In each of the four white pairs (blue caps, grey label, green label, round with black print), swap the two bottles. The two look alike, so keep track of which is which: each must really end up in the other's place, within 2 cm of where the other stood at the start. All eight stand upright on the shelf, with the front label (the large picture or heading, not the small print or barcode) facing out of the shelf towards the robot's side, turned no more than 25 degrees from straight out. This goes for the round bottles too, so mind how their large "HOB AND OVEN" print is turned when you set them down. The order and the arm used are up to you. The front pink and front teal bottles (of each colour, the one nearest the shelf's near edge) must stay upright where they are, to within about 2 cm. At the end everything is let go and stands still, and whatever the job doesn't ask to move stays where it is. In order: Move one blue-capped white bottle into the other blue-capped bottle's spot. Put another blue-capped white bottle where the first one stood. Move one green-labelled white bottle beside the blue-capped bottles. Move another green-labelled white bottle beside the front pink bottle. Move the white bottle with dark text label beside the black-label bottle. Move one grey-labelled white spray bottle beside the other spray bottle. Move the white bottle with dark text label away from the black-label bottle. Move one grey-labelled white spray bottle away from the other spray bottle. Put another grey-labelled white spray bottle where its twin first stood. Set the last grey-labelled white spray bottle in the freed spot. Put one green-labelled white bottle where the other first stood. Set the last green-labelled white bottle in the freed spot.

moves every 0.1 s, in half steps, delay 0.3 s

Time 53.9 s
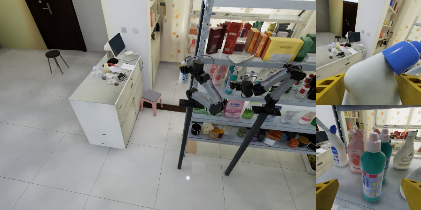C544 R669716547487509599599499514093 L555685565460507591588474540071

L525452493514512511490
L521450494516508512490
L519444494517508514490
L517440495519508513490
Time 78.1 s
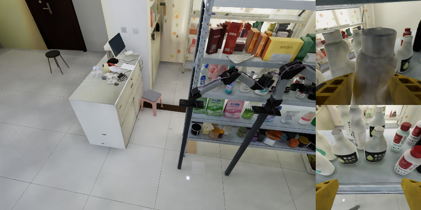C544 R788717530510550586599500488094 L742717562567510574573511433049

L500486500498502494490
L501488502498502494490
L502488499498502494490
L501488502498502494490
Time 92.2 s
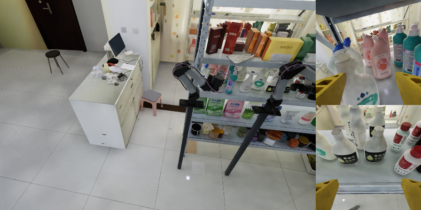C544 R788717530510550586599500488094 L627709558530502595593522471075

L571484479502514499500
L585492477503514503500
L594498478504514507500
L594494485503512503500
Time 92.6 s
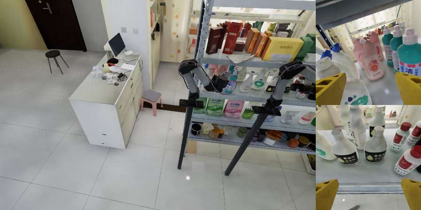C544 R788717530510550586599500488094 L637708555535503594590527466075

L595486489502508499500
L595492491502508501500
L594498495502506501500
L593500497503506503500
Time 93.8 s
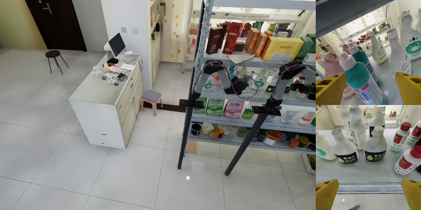C544 R788717530510550586599500488094 L678711549544503590582539459075

L569508509
L569512509503504503500
L572510512503504503500
L591512517503504503500
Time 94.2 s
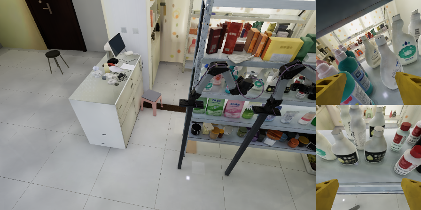C544 R788717530510550586599500488094 L690712550545502589581541458075

L569518515504504507500
L567524516505506509500
L572524518504506507500
L590520521504506505500
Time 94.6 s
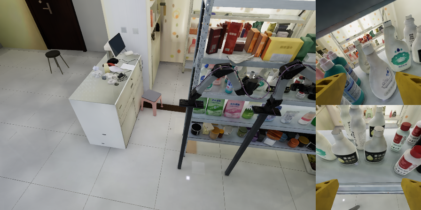C544 R788717530510550586599500488094 L701712551546501589581540458075

L595522530503504503500
L585524533
L574524532501504504500
L554526526502504506500
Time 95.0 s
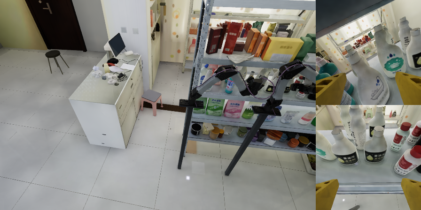C544 R788717530510550586599500488094 L713713553547500588581540457075

L543520525501502502500
L536518523500500500500
L534516523499500498500
L528518525499498498500
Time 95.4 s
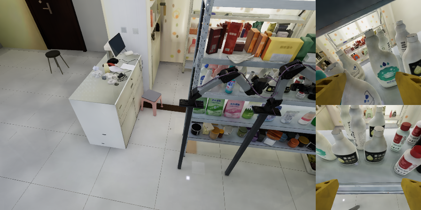C544 R788717530510550586599500488094 L722714557547499588581539457075

L524520524
L523520522500500500500
L521520521499500498500
L521518521
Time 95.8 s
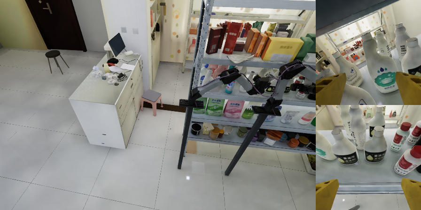C544 R788717530510550586599500488094 L726713559546498589583537458075

L520520519499500498500
L515520516
L512522513
L508524512
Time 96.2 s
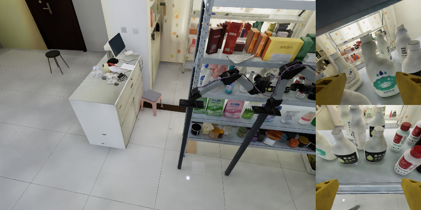C544 R788717530510550586599500488094 L728712561545497589584536459075

L507522510
L508522512
L508522512
L507520510
L504512507
L502502501
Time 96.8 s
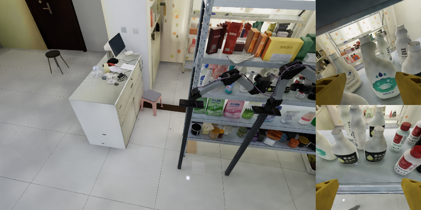C544 R788717530510550586599500488094 L729714561545497589584535459075

L503494497
L501494496
L501496496
hold
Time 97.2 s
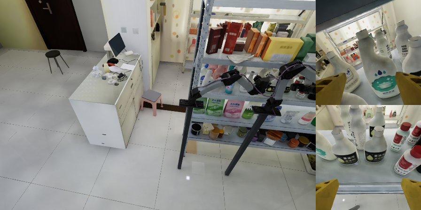C544 R788717530510550586599500488094 L730716563545497589584536459075

hold
L516510520497496497500
L532520545494494495500
L531524549493494496500
L524526560493492498500
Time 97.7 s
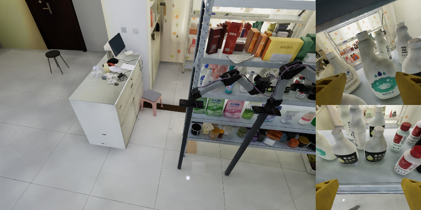C544 R788717530510550586599500488094 L730715563545497589584535459075

L521520563494492495500
L522506554495494491500
L517504545495496491500
L513508538496498495500
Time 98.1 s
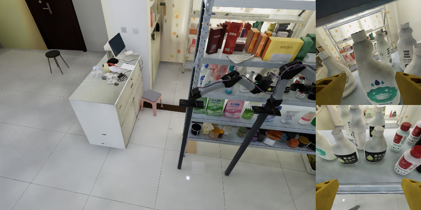C544 R788717530510550586599500488094 L736716571541497591588528461075

L512510534496498495500
L509514524
L507516525496500501500
L505518524496500501500
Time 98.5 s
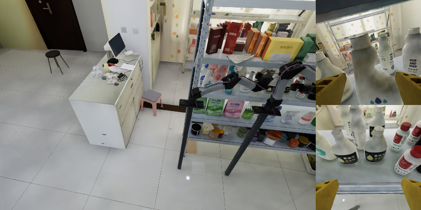C544 R788717530510550586599500488094 L738715577539496592590521463075

L505512524
L502512522
L502512520498498501500
L502510522499498498500
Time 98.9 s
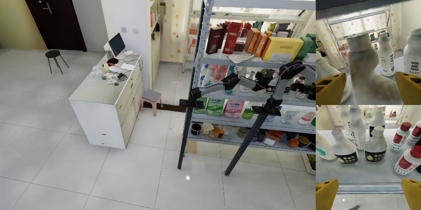C544 R788717530510550586599500488094 L739716580539497592591519463075

L502508522499498496500
L500508521
L499510517
L500508513
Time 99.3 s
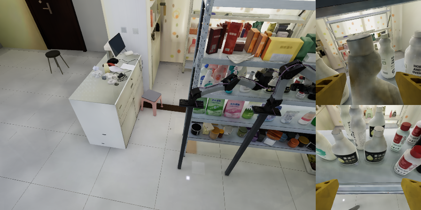C544 R788717530510550586599500488094 L740715582538496592591516463075

L500508508
L500510506
L500512506
L500512506
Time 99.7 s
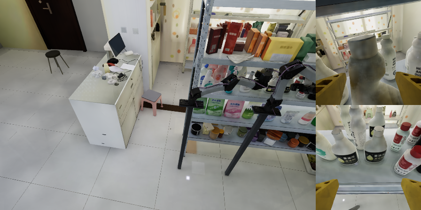C544 R788717530510550586599500488094 L740715584538496593592515463075

L500512506
L499510504
L499506504
hold
hold
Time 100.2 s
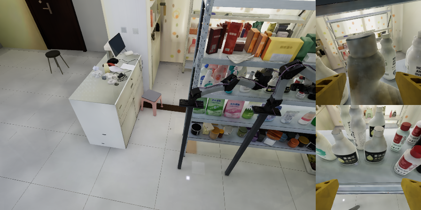C544 R788717530510550586599500488094 L740717584538497593592517463075

hold
L499498498499500498460
L499498498499500498460
L499498498500500500472
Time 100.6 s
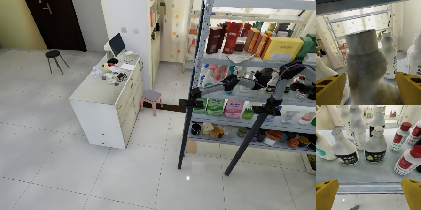C544 R788717530510550586599500488094 L740717585538497593592517463075

L496512501501496510483
L496512501501496510483
L498512501501496510484
L498512501501496510490
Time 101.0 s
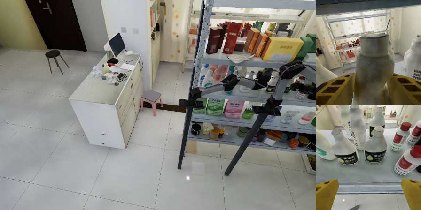C544 R788717530510550586599500488094 L740715584539495592592511462046

L498510501501496510490
L498500501500498508490
L496488501500498508490
L496482499502498506490
L496478501
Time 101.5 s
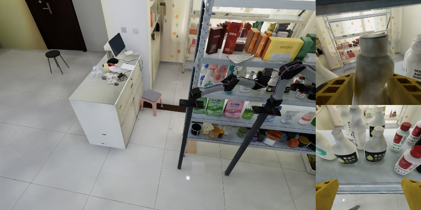C544 R788717530510550586599500488094 L741715584539495592592513462046

L496478501
L496480501
L496480501
L496480501
L496482501
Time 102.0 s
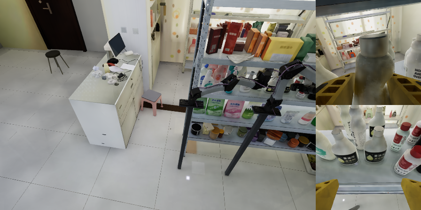C544 R788717530510550586599500488094 L741715584539496592591515462046

L496482499
L496484499
L498484499
L498484499
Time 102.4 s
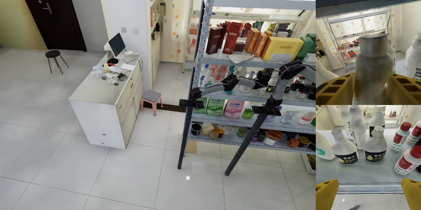C544 R788717530510550586599500488094 L741715584538497592591517463046

L498484499
L498484499
L498486501
L500486500
L500486500
L500486500
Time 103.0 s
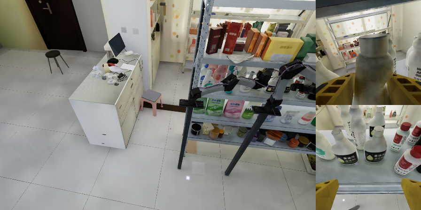C544 R788717530510550586599500488094 L740715584538497593591518463046

L500486500
L500486500
L500488500500500494490
L500488500500500494490
L500488500500500494490
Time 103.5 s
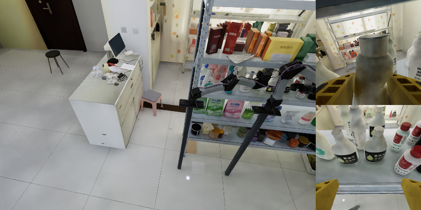C544 R788717530510550586599500488094 L740715584538497593591518463046

L500488500500500494490
L500488500500500494490
L500488500500500494490
L500488500500500494490
L501488498500502494490
L501488498500502492490
L502490499500502492490
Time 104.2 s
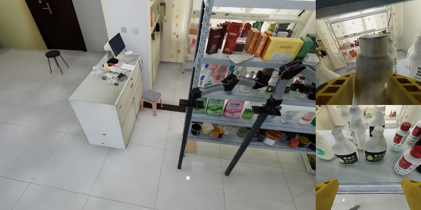C544 R788717530510550586599500488094 L740714585537498593591519464045

L501490498500502492490
L501490498500502492490
L502490499500502492490
L502490499500502492490
L500490500500500494490
L499490498500500494490
L499490498500500494490
L500490500500500494490
L498486486501502489490
L496482472502502487490
L492488465501502489490
L487486464502502493490
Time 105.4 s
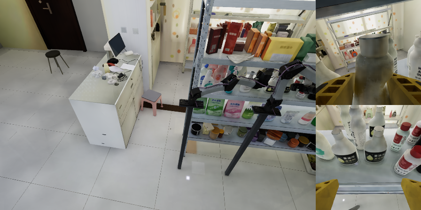C544 R788717530510550586599500488094 L740714585537497593591518464045

L491488457
L493488454500506500490
L494486452499508498490
L492484450499508496490
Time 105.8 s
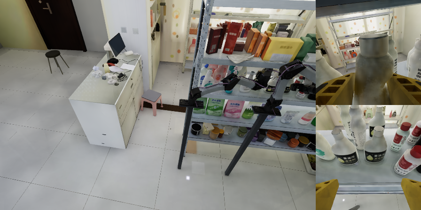C544 R788717530510550586599500488094 L738715583536494593593513465045

L488482447500510492490
L486482446499510488490
L482480441497512484490
L481476435496514480490
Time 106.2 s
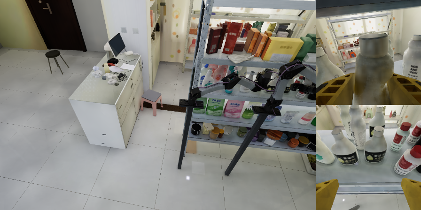C544 R788717530510550586599500488094 L737715577538494592592510463045

L474474426493516477490
L469472417492518473490
L462472413490518474490
L456472415491516476490
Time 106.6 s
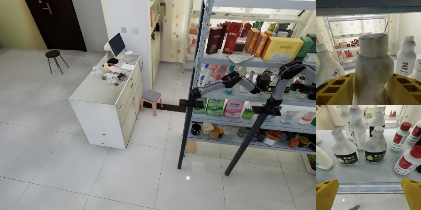C544 R788717530510550586599500488094 L734715569542493590591504458045

L443472421493512483490
L431470431493508492490
L442470451496504493490
L434470461498500501490
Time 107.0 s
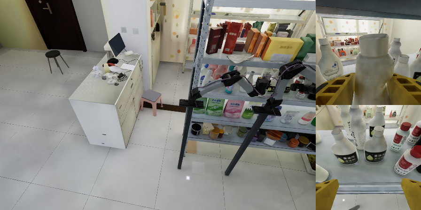C544 R788717530510550586599500488094 L728715556549493587587496451045

L427476465500498506490
L410482462502498514490
L431480472501496510490
L431480472503496510490
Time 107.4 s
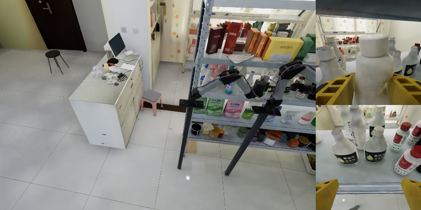C544 R788717530510550586599500488094 L720714548551495586586498449045

L426486474501496512490
L405498476504496520490
L422500482503496518490
L423502485503494518490
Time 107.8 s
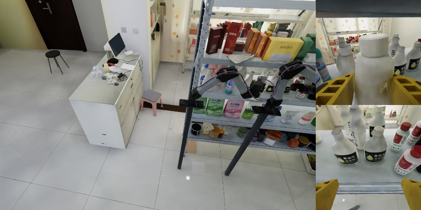C544 R788717530510550586599500488094 L709713544550497587587503451045

L419508488503494518490
L402518487502492522490
L417518489502492520490
L417516493503492518490
